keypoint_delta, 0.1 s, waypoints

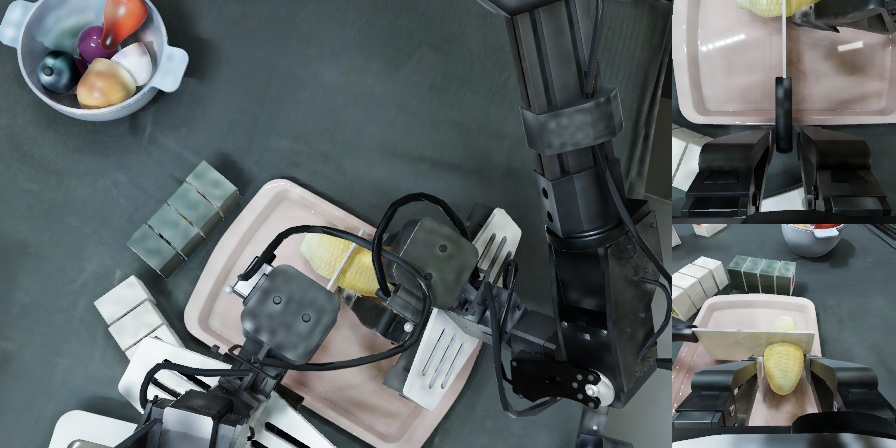R 28 692 121, -71 58 39, 48 0 88, 35. L -44 666 28, 21 93 30, 86 -3 -51, 12. Camera 717, 1 97 23, 100 -1 0

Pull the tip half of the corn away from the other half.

R521494489517499529484500468 L499501499492498507512498495
